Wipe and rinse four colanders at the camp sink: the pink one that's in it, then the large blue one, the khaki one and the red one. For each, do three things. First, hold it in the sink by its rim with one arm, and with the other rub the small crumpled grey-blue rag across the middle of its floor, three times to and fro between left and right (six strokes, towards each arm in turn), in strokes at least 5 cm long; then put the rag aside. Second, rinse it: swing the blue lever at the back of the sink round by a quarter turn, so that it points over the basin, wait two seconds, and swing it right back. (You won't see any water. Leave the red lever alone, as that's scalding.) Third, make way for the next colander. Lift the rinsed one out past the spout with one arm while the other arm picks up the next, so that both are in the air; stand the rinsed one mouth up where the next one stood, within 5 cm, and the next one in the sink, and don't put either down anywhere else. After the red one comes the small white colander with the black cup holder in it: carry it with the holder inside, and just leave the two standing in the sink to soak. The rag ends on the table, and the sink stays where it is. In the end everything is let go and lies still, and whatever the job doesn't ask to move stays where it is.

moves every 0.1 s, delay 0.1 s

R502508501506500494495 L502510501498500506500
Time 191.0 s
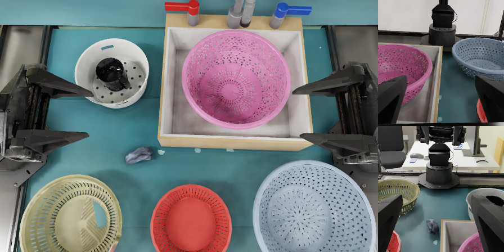C574 R544596279400494500500500600064 L463602282600503502502494400065

R503515502511501488495 L503520502496500512500
R504518503515501485492 L504525502496499515500
R504516503516500485494 L505523503496499516500
R505513504516499486492 L505519503496499515500
R505512505515499485495 L505519503496498515500
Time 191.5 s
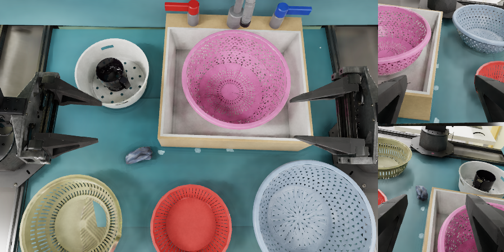C574 R546606280401515500498482598054 L463613282597524502505488401065

R505512507515498485493 L505519502496498515500
R505511507515497485495 L506519502496498515500
R505511508514497485500 L506518501496497515500
R505512509512497485500 L506518500496497515500
R505513510512497485500 L505518499497497515500
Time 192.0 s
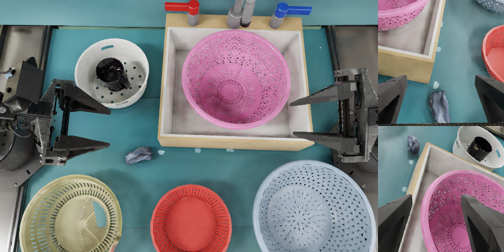C574 R549615282408539504486460590046 L465626282587549502512483402065

R505513511512497485500 L505519497497498515500
R505512512513496485500 L505519496498497515500
R505512513514495484500 L506519496498496515500
R506513514513495484500 L506518495499497514500
R506513515513494484500 L506518495499497514500
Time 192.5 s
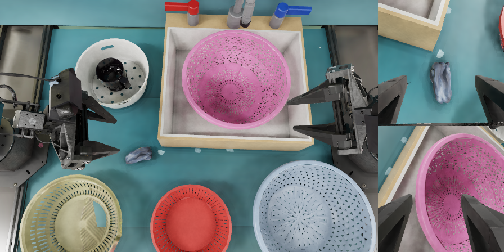C574 R553625288423563509466447578046 L465639281569572504525482405065

R506512516513494484500 L506519494499496514500
R506513517512494484500 L506519493499495514500
R506512518512493485500 L506519492500495514500
R507512519512493485500 L506520492500495515500
R506510519511494486500 L506518492501495513500
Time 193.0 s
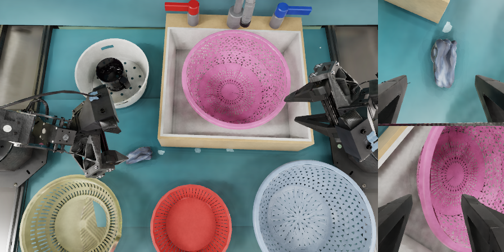C574 R557634295441579515443446562046 L466651278547588508537488408065

R505509516509494487500 L506515493501495511500
R504506514508495490500 L506510494501496508500
R501501510505497495500 L505503496501498504500
R500499508504497496500 L505501497501498503500
R500499508504497496500 L506501497500498503500
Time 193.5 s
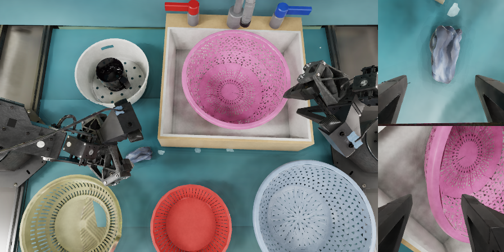C574 R560639300452586519431450552046 L466659276533594511545495411065

R500499508504497496500 L505502497500498503500
R500500508504498496500 L505501496500498502500
R500499508503498496500 L505501496501499502500
R499499508503497496500 L505500496501499502500
R499498507503498497500 L505499497501499502500
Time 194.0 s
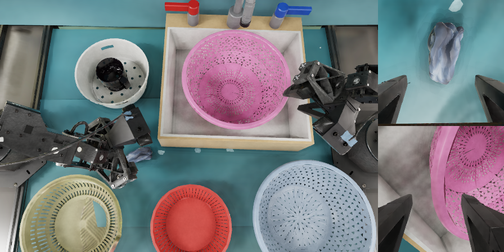C574 R562641302459589521425454547046 L466662275526596513548499412065

R498496505 L505496498
R497495503 L505494499
R497494502 L505492499
R496494502 L505492499
R496494502 L504493499
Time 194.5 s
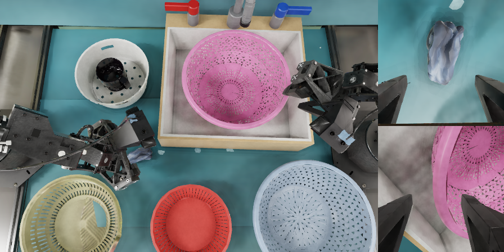C574 R562642303461589522423455545046 L466663275524596514548501413065

R496494502 L504493499
R497495501 L503494500
R499497501 L502495500
L502496500
L501498500
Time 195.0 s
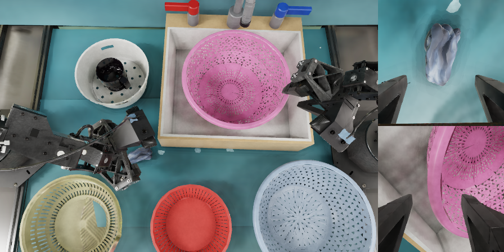C574 R561641304460589523423454545046 L467662274525596514548500413065

hold
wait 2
R499502500 L500503500
R498505501 L501505500
R496507502 L501508501
R497510502 L500510501500499501500
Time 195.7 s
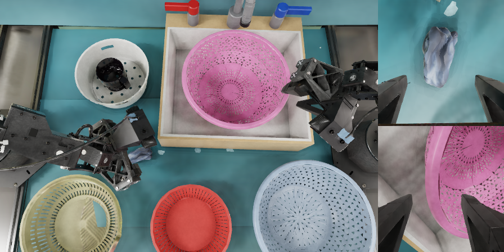C574 R560641304460589523424454545046 L468662274527595513548499412065

R498511502 L499514502
R499511501 L498514502
R500512500 L498514502
R501513500 L497514503
R501514501 L497515503
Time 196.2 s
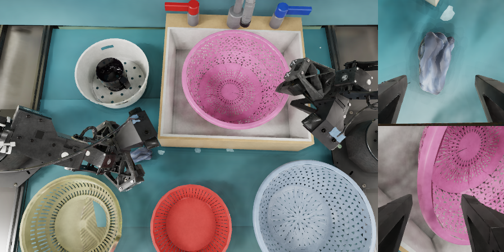C574 R558643305458588523424453545046 L470664274528595513548498413065

R501514501 L497515504
R501515500 L497515504500498502500
R503514500 L496514504500498502500
R502513500 L495515505500498503500
R502513500 L494516506501499504500
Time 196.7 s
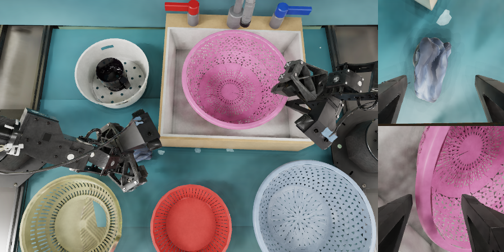C574 R557646306458588523424453544046 L471666273529595513549497413065

R502514500 L495516506501499503500
R502515500 L495516506501499503500
R502514500 L495516505500499503500
R502513500 L494515505500498504500
R504510499 L493515505500498504500
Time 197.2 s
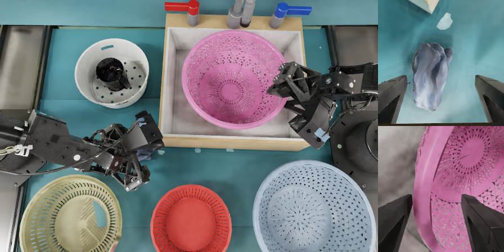C574 R555649307459588523424453544046 L472669274529595513549497413065

R505508499 L493516505500498503500
R505507498 L493516504
R506507498 L492516504501499503500
R505506498 L492516504501500504500
R505506498 L492516504501500504500
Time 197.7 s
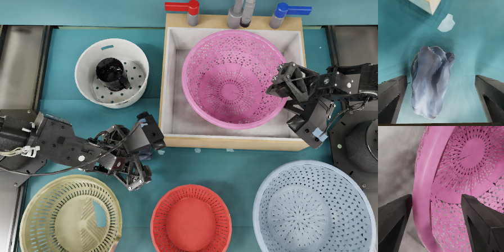C574 R555650307459588523424453544046 L472673274528595513550497413065

R504505499 L491516504501499503500
R502503499 L492516504
R501502500 L491516504500500503500
R500500500 L500500500500500500500
R500500500 L500500500
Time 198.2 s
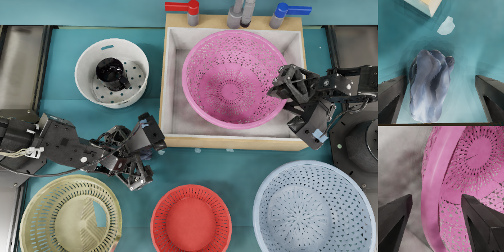C574 R556651307460589523423454545046 L473674274530595513550496413065

L498501500
hold
L499495500
L499490501
R500500500500500500460 L499491501500500500460
